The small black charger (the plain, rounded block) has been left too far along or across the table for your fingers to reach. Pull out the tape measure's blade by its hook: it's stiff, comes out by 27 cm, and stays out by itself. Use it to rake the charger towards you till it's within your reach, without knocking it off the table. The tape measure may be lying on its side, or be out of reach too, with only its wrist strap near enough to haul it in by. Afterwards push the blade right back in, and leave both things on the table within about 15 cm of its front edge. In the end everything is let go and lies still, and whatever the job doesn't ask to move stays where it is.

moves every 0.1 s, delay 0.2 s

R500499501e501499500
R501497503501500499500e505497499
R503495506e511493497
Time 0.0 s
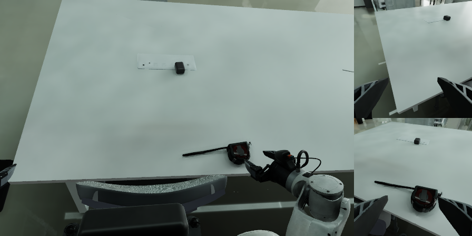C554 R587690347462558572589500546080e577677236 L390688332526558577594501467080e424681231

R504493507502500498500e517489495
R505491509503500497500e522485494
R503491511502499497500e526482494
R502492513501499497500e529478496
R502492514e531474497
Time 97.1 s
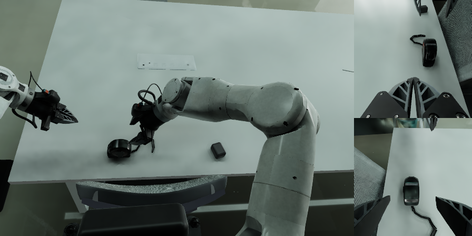C554 R481693365440580496492499600072e561593320 L432695375570571505508500400000e397630295

hold
hold
hold
hold
hold
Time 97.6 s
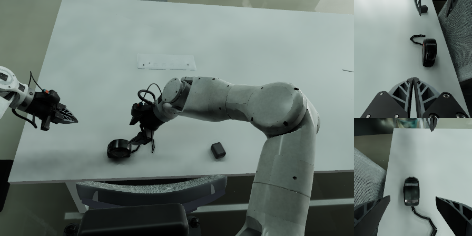C554 R481693365440580496492499600072e561593320 L432695375570571505508500400000e397630295

hold
hold
hold
hold
hold
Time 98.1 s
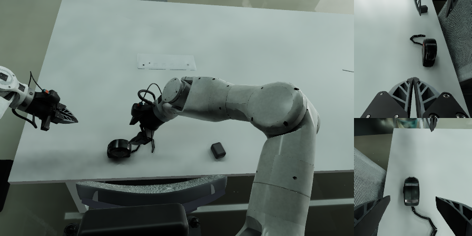C554 R481693365440580496492499600072e561593320 L432695375570571505508500400000e397630295

done
